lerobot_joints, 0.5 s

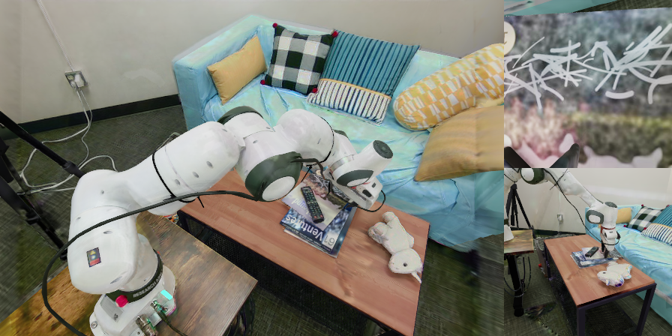R joints -33 62 7 -73 10 133 16, 641 -315 500, 3 18 -98, -17 -97 -18, 79. Camera -65 -383 1369, 57 37 -73, 56 -83 1
{"j1.pos": -33.4, "j2.pos": 62.0, "j3.pos": 6.6, "j4.pos": -73.3, "j5.pos": 10.1, "j6.pos": 132.5, "j7.pos": 16.1, "grip.pos": 99}

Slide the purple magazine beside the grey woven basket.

{"j1.pos": -31.0, "j2.pos": 61.1, "j3.pos": 7.5, "j4.pos": -75.1, "j5.pos": 8.8, "j6.pos": 133.1, "j7.pos": 14.7, "grip.pos": 100}
